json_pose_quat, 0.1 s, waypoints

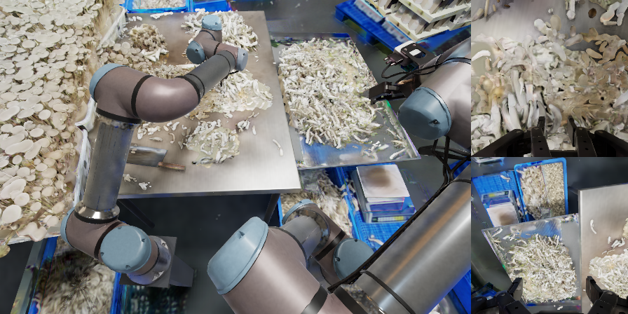R 374 -375 428, 47 -1 -88, 3 100 0, 88. L 795 147 55, 0 0 -100, -28 96 0, 35. Camera -109 2 931, 50 3 -87, 6 -100 0
{"right": {"position": [0.374, -0.375, 0.428], "rotation": [0.240, 0.014, 0.971, -0.004], "gripper": 0.088}, "left": {"position": [0.795, 0.147, 0.055], "rotation": [0.001, -0.140, 0.990, 0.002], "gripper": 0.035}}

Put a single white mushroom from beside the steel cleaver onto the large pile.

{"left": {"position": [0.763, 0.175, 0.075], "rotation": [0.000, -0.132, 0.991, 0.002]}}
